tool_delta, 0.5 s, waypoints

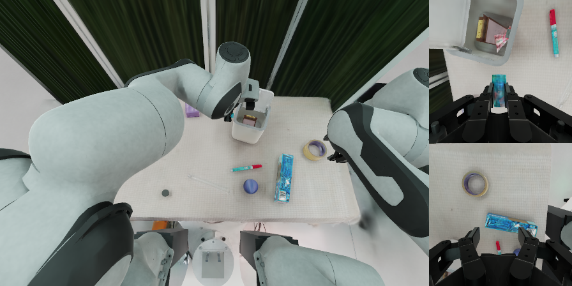R 383 594 232, 0 100 0, -3 0 -100, 60. L 52 645 395, 2 99 12, -7 12 -99, 15. Camera 873, 0 92 39, 100 0 0

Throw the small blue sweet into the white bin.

R500500500500500500501 L566486503504502518486
